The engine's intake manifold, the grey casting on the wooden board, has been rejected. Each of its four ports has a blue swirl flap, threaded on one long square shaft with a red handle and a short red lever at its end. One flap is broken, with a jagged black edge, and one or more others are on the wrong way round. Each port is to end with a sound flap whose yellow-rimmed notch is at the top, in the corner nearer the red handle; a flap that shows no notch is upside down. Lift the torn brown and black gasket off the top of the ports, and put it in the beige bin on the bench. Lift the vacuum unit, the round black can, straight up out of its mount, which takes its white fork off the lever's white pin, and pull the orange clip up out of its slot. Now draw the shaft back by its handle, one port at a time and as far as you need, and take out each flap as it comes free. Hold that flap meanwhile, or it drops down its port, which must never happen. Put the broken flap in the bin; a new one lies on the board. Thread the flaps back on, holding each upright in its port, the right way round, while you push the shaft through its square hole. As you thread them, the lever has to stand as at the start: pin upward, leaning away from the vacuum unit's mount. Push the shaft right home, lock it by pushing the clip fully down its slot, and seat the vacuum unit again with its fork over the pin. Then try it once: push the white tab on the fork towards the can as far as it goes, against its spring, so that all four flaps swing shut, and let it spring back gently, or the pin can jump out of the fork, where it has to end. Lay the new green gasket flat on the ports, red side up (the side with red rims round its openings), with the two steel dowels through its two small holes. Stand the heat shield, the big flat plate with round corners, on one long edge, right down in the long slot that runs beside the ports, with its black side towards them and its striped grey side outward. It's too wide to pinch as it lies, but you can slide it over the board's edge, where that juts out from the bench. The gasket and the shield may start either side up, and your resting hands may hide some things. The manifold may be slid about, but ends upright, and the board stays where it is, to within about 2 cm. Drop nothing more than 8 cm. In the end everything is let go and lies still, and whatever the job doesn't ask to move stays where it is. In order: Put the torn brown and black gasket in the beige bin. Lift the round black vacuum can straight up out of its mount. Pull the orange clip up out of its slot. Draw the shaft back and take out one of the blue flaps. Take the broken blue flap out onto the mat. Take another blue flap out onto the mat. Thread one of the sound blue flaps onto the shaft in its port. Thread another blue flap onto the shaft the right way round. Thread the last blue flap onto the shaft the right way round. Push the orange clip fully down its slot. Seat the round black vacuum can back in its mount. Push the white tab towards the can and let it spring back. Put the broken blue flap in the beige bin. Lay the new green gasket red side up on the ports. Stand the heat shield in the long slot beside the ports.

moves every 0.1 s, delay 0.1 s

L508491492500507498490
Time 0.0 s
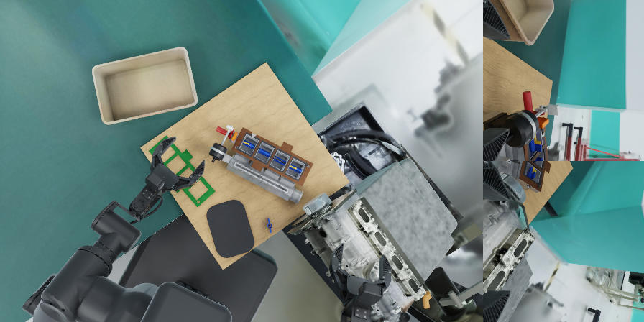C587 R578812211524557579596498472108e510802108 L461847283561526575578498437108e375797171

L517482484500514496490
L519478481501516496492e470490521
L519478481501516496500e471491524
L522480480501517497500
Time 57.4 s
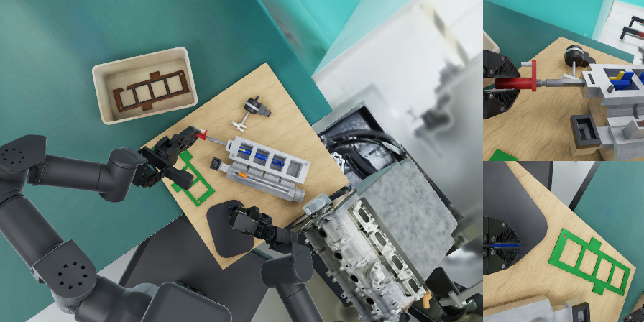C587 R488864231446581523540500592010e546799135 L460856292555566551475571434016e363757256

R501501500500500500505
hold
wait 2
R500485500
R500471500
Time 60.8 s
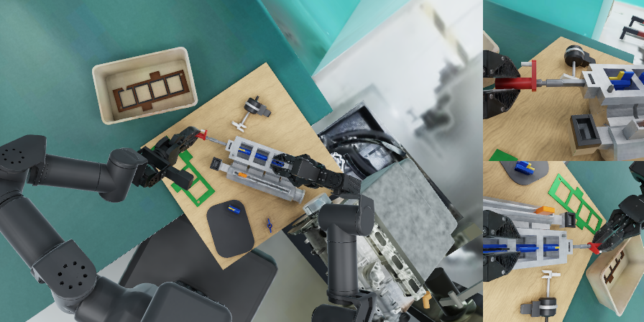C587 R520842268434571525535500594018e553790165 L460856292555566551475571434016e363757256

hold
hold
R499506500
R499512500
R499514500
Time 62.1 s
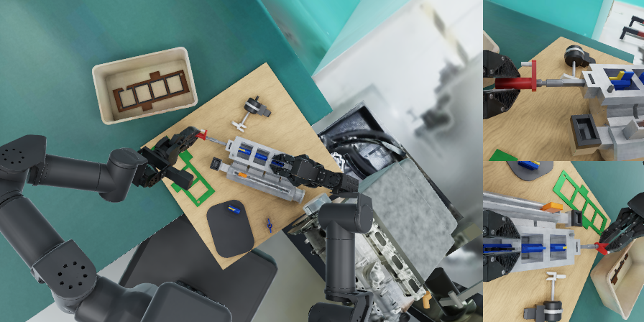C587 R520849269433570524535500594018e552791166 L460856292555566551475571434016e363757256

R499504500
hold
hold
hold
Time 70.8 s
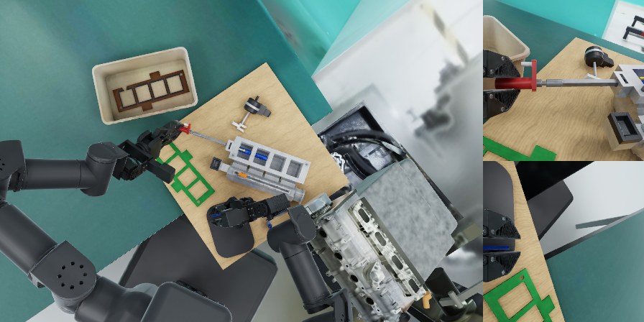C587 R471860226431570482475501597018e547797157 L447857297555567550475571434016e356752250

R512474518503506502500
R518480523503508503500
R519482526503509504500
R520484527503510503500
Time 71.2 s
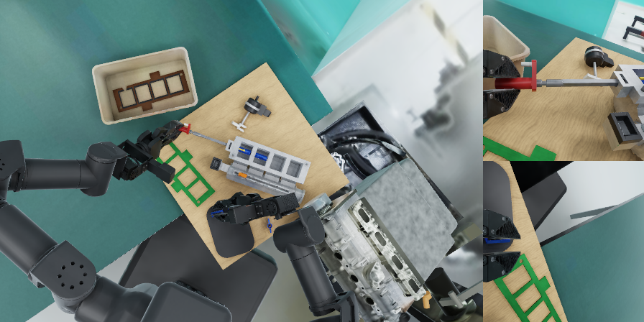C587 R476850233427568490483497599018e550796156 L447857297555567550475571434016e356752250

R520485527503509503500
R521486527502509504500
R521487528502510504500
R521488528502510504500
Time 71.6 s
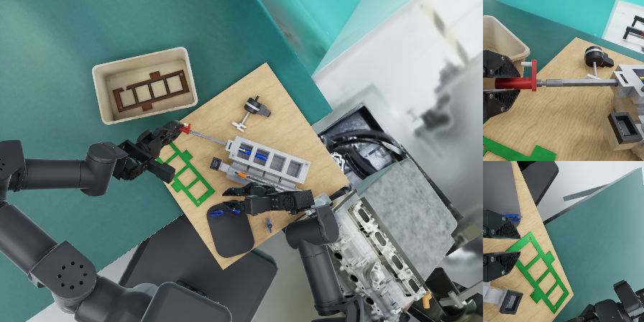C587 R484844243423564502496493600018e551795156 L447857297555567550475571434016e356752250

R521488528501510504500
R522490528501510504500
R522491528501510505500e495502506
R522494528500510505500e493503508
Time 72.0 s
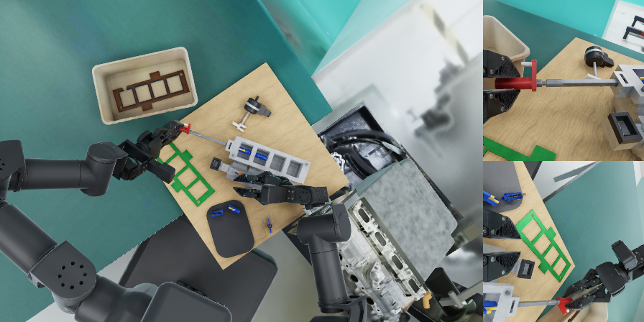C587 R492840254421559513511492599018e551794158 L447857297555567550475571434016e356752250

R522495528499510505500
R513497517500506503500
R513498515500505503500
R513500516499506504500
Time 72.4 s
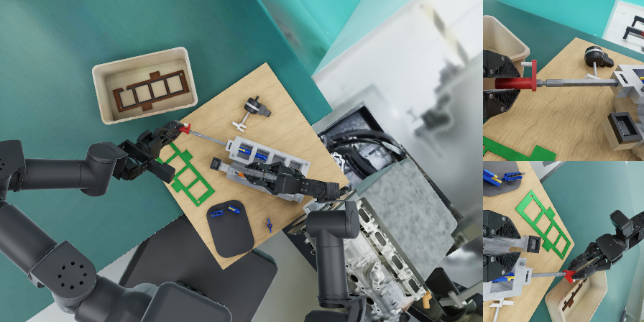C587 R499839263419555522522494597018e549795161 L447857297555567550475571434016e356752250

R515501517499506503500
R508499511499504502500
R507500509499503502500
R507501509499503502500
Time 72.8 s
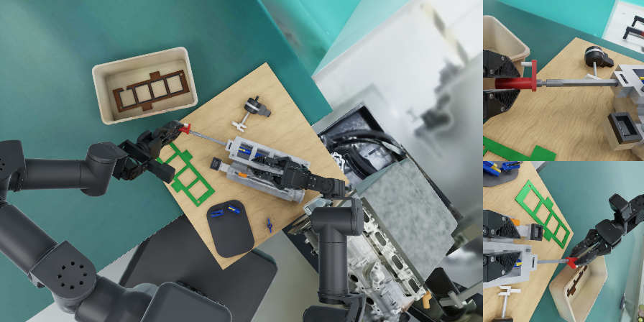C587 R504840267419552526528496596018e549794164 L447857297555567550475571434016e356752250

R507501509499503501500
R506500508499503501500
R505500507
R505500506500502501500
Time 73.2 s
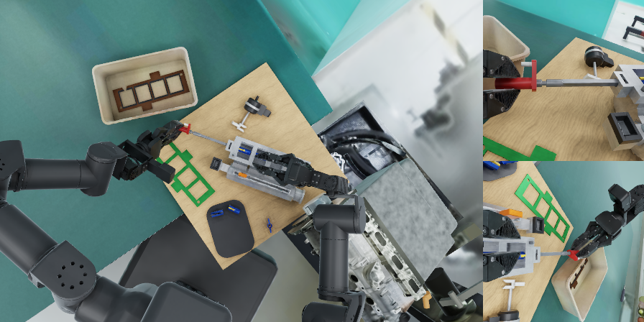C587 R506841270419551528532499595018e548794166 L447857297555567550475571434016e356752250

R504500506500502501500
R504500505500502501500
R503500505500502501500
R502499504
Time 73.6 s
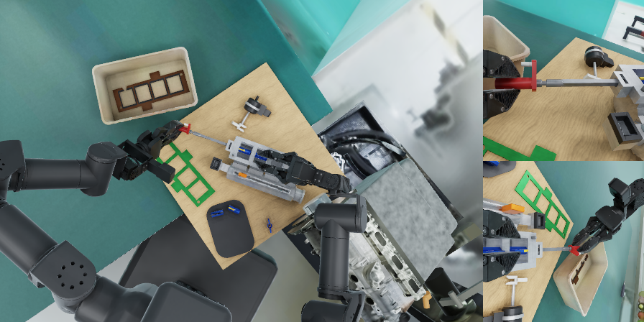C587 R508841272419551530534500594018e548794167 L447857297555567550475571434016e356752250

R501498502
R500498501
hold
hold
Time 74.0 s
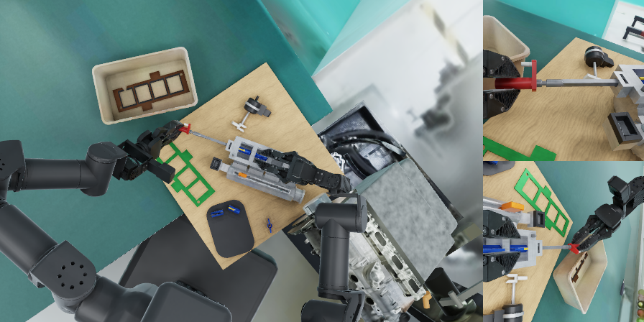C587 R508841272419550530535499594018e547794167 L447857297555567550475571434016e356752250

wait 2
R501507501
R501513500
R500514500
R499508500
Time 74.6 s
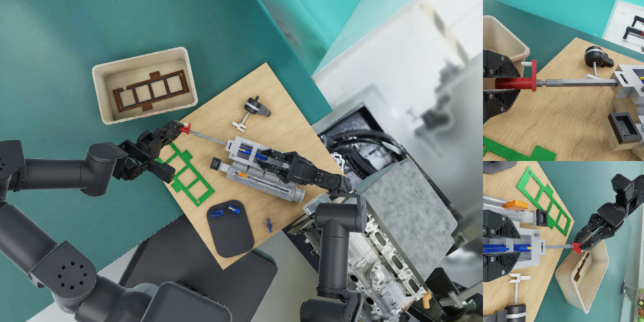C587 R509844272419550531535500594018e547794168 L447857297555567550475571434016e356752250

R499506500
R500506501
R499507500
R499507501
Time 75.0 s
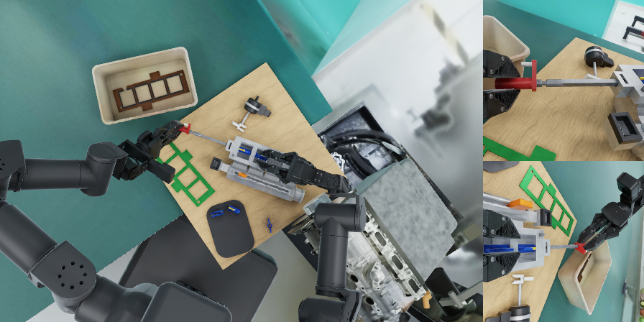C587 R509847272419550531535500594018e546794169 L447857297555567550475571434016e356752250

R499507500
R500506500
R500505500
R499503501
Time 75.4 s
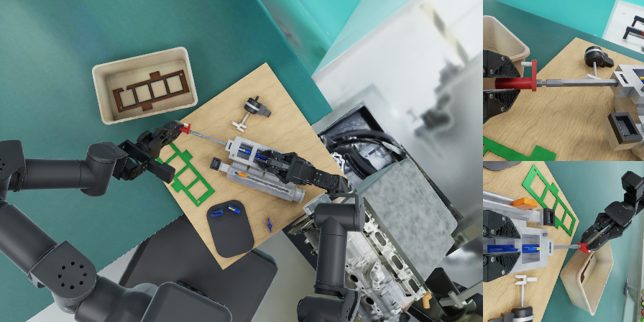C587 R509849272419550531535500594018e545794169 L447857297555567550475571434016e356752250

hold
hold
hold
R500500500500499500482
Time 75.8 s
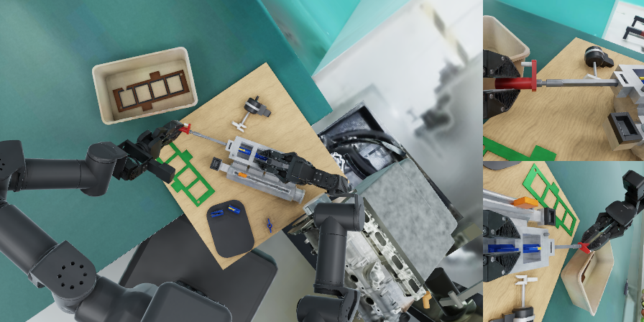C587 R509850272419550531535500594018e545794170 L447856297555567550475571434016e356752250

R500500500500500500482
R500500500500500500488
hold
hold
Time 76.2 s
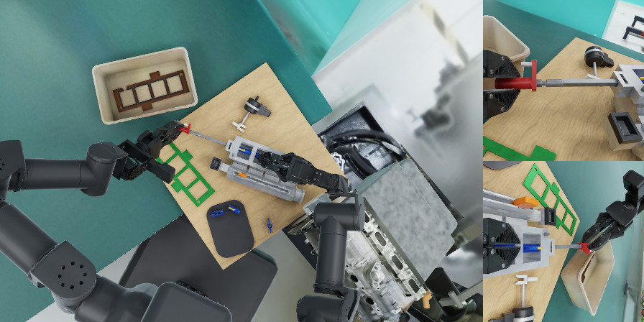C587 R509850272419550530535500594004e545794170 L447856297555567550475571434016e355752250

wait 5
L490500504
L482500508
L478501509
L487501506
L489501505
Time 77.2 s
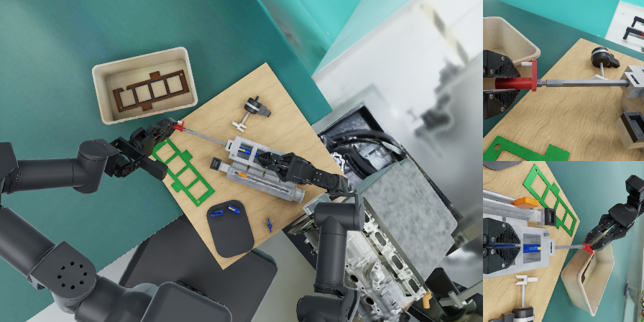C587 R509850272419550530535500594004e545794170 L442856299555566550475571434016e353750248

L489500505
L488500505
L490500504
L492500504
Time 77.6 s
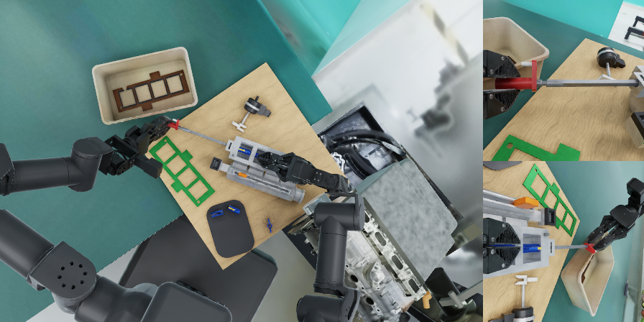C587 R509850272419550530535500594004e545794170 L438856301555567550475571434016e352749247

L492500503
L492500503
L493500503
L497500502
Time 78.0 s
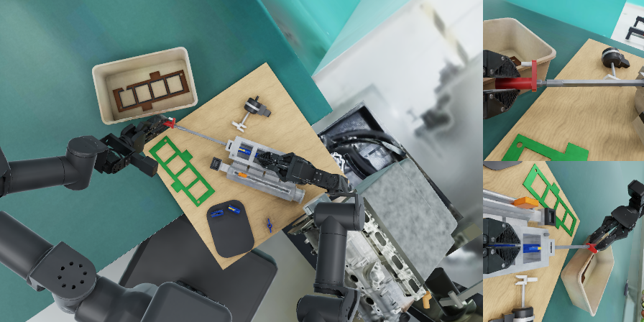C587 R509850272419550530535500594004e545794170 L435856302555567550475571434016e351748245

hold
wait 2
R500484500
R500469500
R500459499501500502497
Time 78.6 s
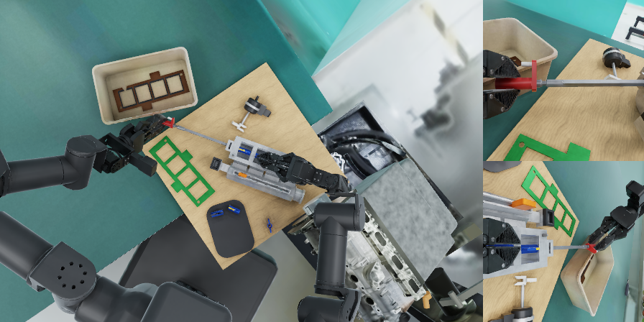C587 R508847272419550530535501594004e546794168 L435856302555567550475571434016e351748245

R501461496501501503497
R502467486501505509497
R504473478501508514497
R505480473500509516497
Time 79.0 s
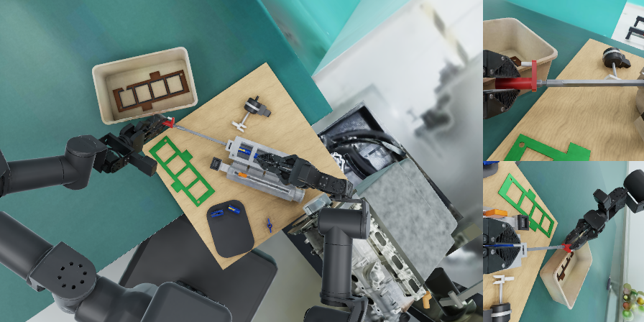C587 R508831269416541534539503592004e549795161 L435856302555567550475571434016e351748245

R505479473500509517497
R505480472499509516497
R504481472497510516497
R503482472495510515497
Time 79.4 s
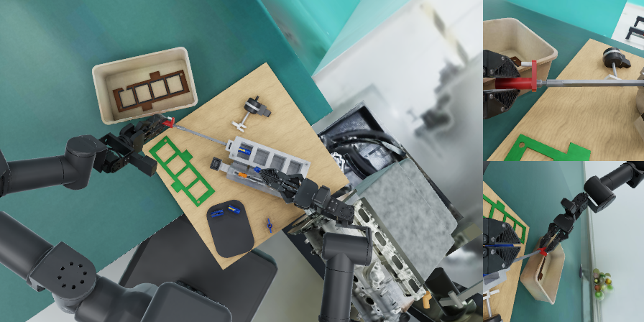C587 R509821259413521545549514586004e548798144 L435856302555567550475571434016e351748245

R503484471492510514497
R503487473489510511497
R502490475487509510497e491498464
R501492476486508508497e492496469
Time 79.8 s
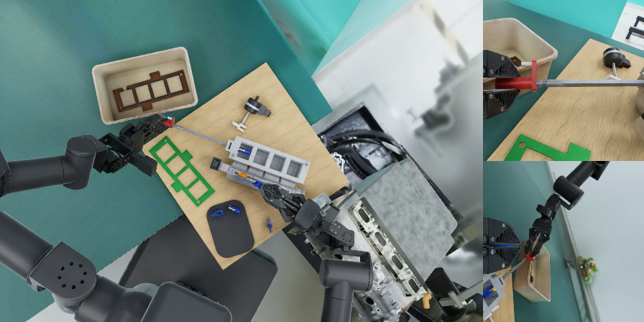C587 R510815249418511556556535575004e546798128 L435856302555567550475571434016e351748245

R501493477485508506497
R501496478483507503497
R501497479482506501497
R500498480483505500497
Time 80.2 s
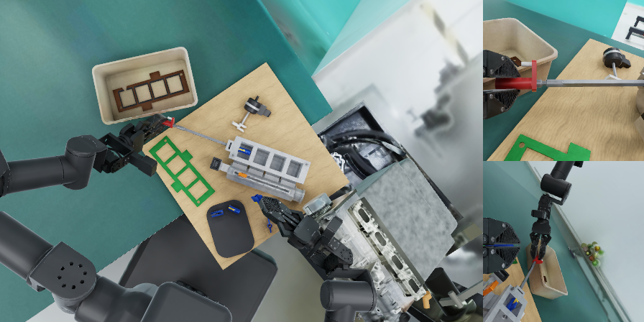C587 R509813240423518562559556558004e544796118 L435856302555567550475571434016e351748245

R500500482483505499497
R500502483483504497497
R501502485483503496497
R501502487483503494497
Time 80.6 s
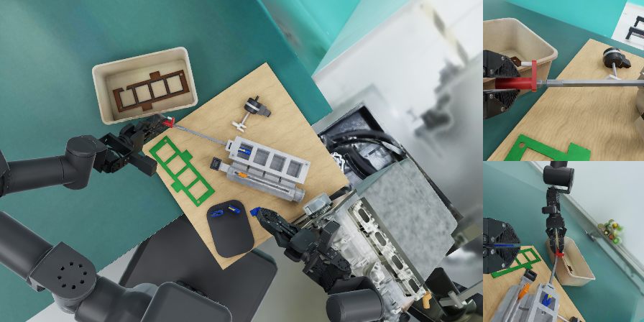C587 R508815232428536559564568536004e545796118 L435856302555567550475571434016e351748245

R501502489484502493497
R501503492485501494497e529485514
R502510489483501493497e550463500
R501517485481501491497
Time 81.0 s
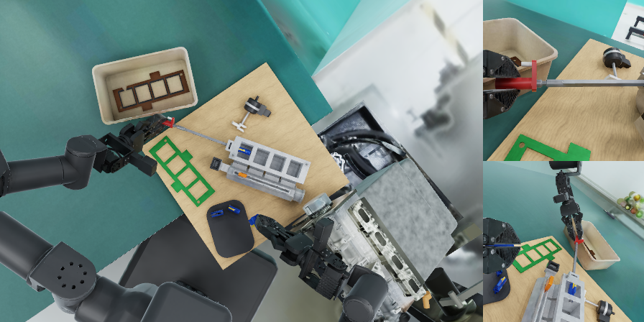C587 R507816228433554550570569518004e549795127 L435856302555567550475571434016e351748245

R499519484481500490497
R497518486482499490497
R498518488483499490497e526474522
R497518489484499490497e518482525
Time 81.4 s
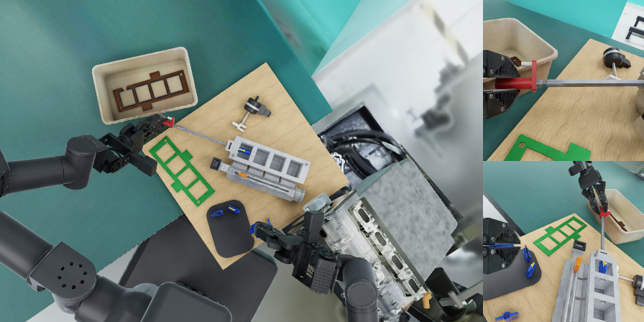C587 R506823222442574534579562500004e564782130 L435856302555567550475571434016e351748245

R498519489484498489497
R496520490484498490497
R495520492484499490497
R494522492484499490497
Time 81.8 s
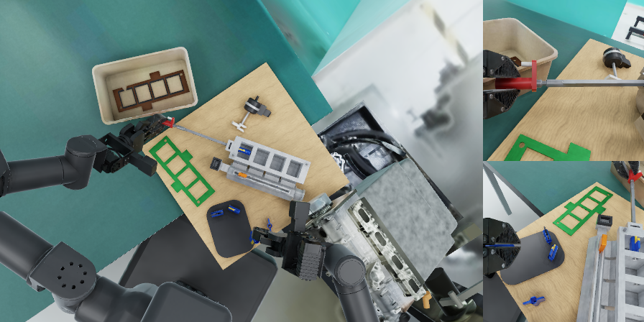C587 R505831217454588514587548487004e568778141 L435856302555567550475571434016e351748245

R494523492484498491497
R494525492484498491497e498496536
R494526493484498490497e498494538
R497527493484498489497
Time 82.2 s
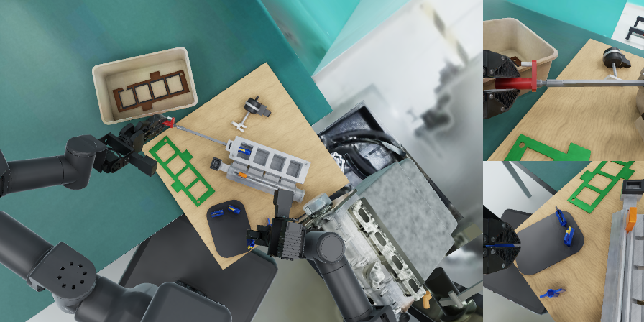C587 R503841213466594491592532479004e566780154 L435856302555567550475571434016e351748245

R494528494484498491497
R493531494483498491497
R493532494483499491497e484493545
R497530496485499491497
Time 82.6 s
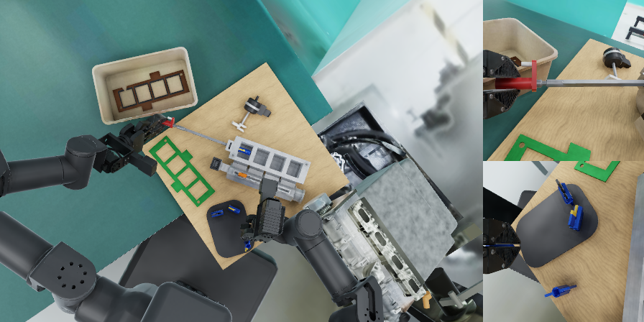C587 R500853210478592468596514476004e560781169 L435856302555567550475571434016e351748245

R500525497488499492497
R499521497491499495497
R500512499496499497497
R501509500e498489515
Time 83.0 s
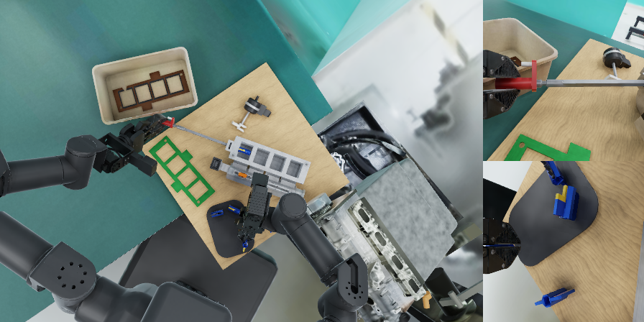C587 R499863208487587453597502476004e554780181 L435856302555567550475571434016e351748245

R501510501499500499497e500486515
R506510502
R503509501
R502507500
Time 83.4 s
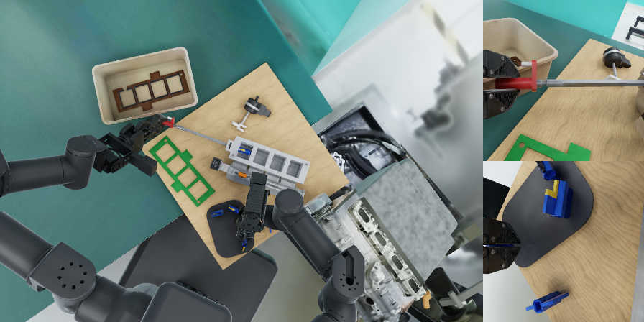C587 R499867209488587452597501476004e553777185 L435856302555567550475571434016e351748245

R500506500e499489511
R500507500e499487513
R506506502
R504505501
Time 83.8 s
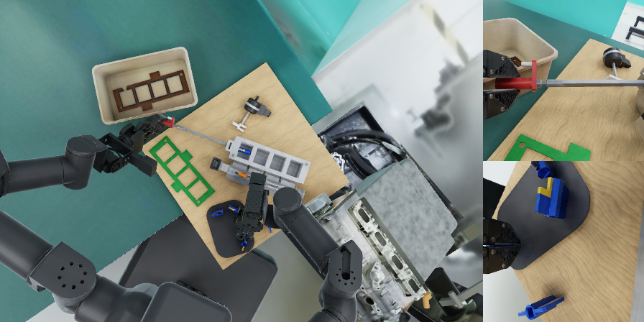C587 R498869208487587452597501476004e552775188 L435856302555567550475571434016e351748245

R501503500
hold
hold
hold
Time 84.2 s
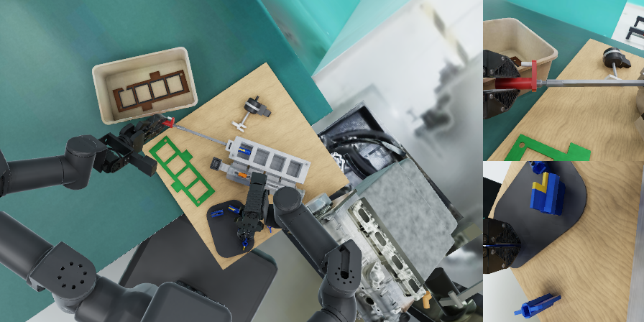C587 R499871209488587452597501476004e551775188 L435856302555567550475571434016e351748245

hold
R500501500
R500502500
R500502500499500500516
R500501500499500500516
R500500500500500499513
R500499500500500500505
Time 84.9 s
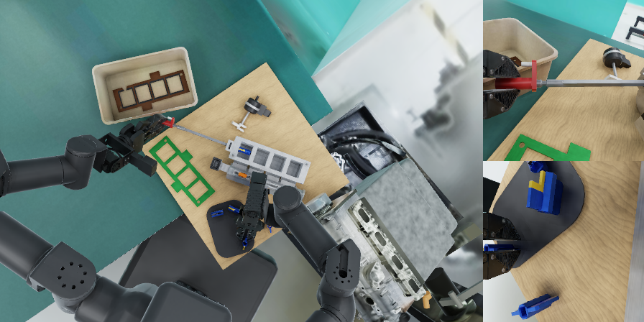C587 R499871209488587452597500476016e551775189 L435856302555567550475571434016e351748245

hold
hold
hold
R501485504
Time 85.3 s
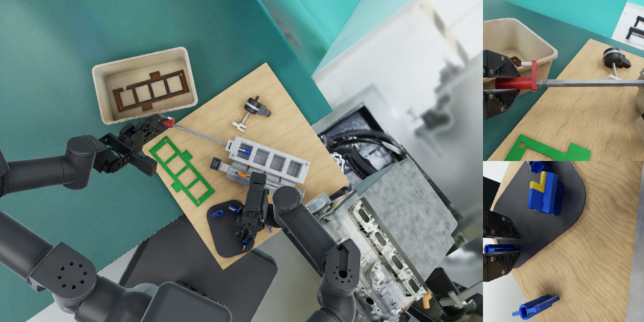C587 R499871208488587452597500477018e551775189 L435856302555567550475571434016e351748245

R503470509
R500468511502505500500e516476502
R497473509503510500500e519477497
R496481504503514499500
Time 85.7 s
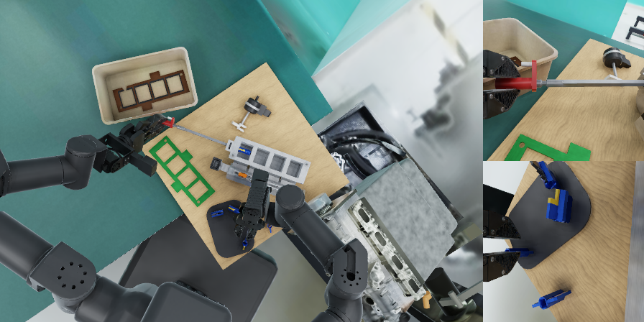C587 R498861211485587453596501471018e555770188 L435856302555567550475571434016e351748245

R492486501503518500500
R489487499503519501500
R489488499503518502500
R489488499503518502500
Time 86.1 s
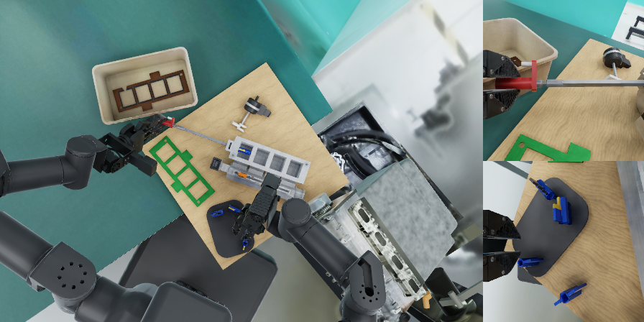C587 R495856212474589462585503448018e563766181 L435856302555567550475571434016e351748245

R489488500503519501500e513508470
R489489500503519502500e510513469
R488490499502519503500
R490491501502518503500
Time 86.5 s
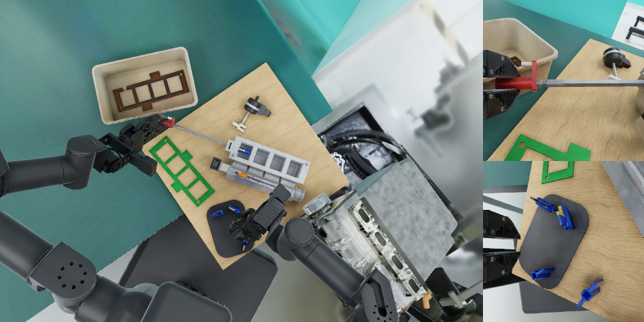C587 R491851213463590475568507427018e568768170 L435856302555567550475571434016e351748245

R491492502502518503500
R492494503501519503500e500518470
R493494503501519503500e496523468
R491496502501519505500
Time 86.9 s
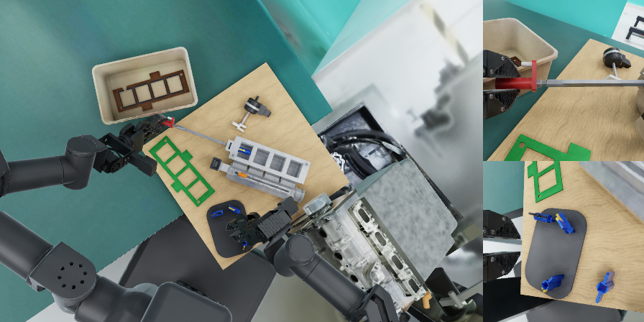C587 R488848215455589489545511412018e570772160 L435856302555567550475571434016e351748245

R492496504501519504500
R495498506499519504500e492518477
R495498507499518505500e488523475
R495501507499519505500
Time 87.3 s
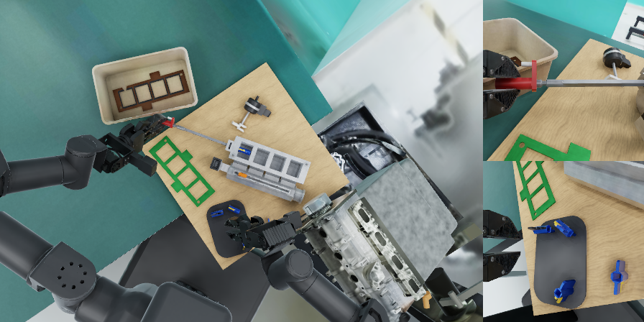C587 R486847218449586503519514403018e568778151 L435856302555567550475571434016e351748245

R496502509499519505500
R498504510497518505500
R500506512497518504500e478526483
R501508515496518504500e472530484
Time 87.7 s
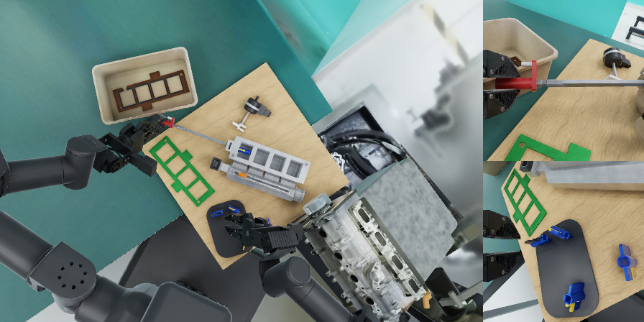C587 R485849222447583515491512401018e564784145 L435856302555567550475571434016e351748245

R499510512495516506500
R502508510496511504500
R503507509497508502500e481516495
R502506508497507501500e479518495
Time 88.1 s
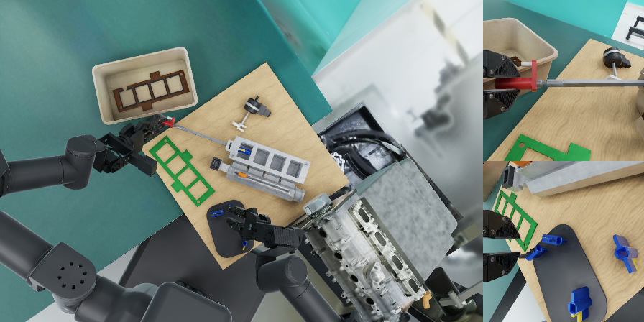C587 R486852227446582521472506404018e556792141 L435856302555567550475571434016e351748245

R499505505497507502500
R501504505498505502500
R502504506499504501500
R502504505499504501500e484511497
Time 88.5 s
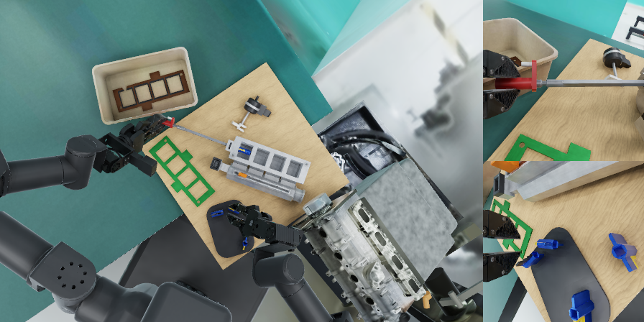C587 R487854230446581523465502406018e550797140 L435856302555567550475571434016e351748245

R502503505498504501500e482512496
R500504503498504502500
R501502503
hold
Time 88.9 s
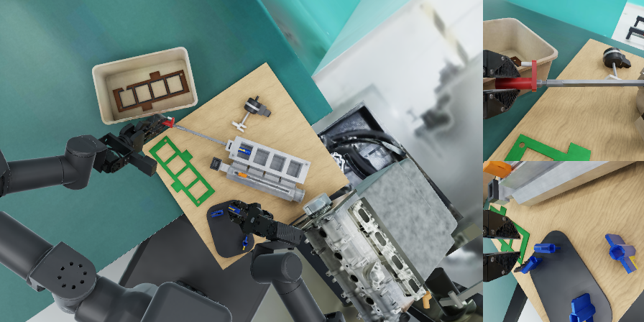C587 R487855231446581524460500408018e546800140 L435856302555567550475571434016e351748245

hold
hold
R499505500
R500511500
R500513499
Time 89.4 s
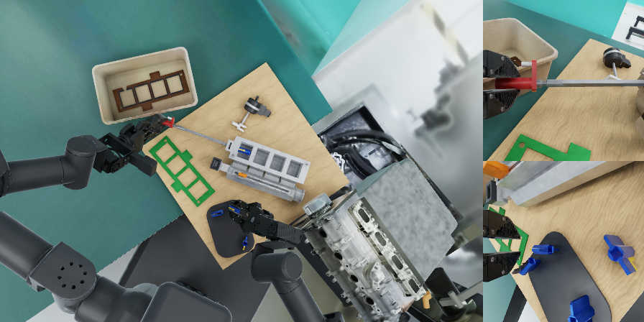C587 R488857232446581524460501408018e545800140 L435856302555567550475571434016e351748245

R500512499
R499510499e490506496
R499506499e490506497
R498504499
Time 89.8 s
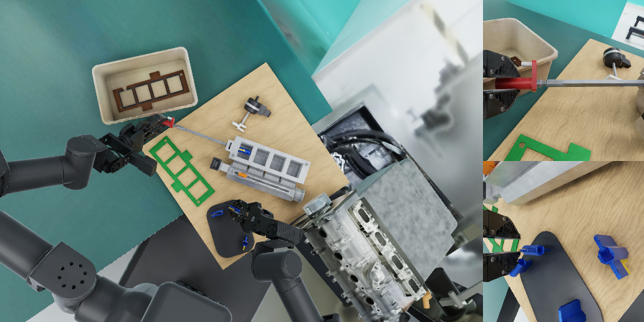C587 R488861232446581524460500408018e543801139 L435856302555567550475571434016e351748245

R500505500
R501506500
R501506499
R500506500
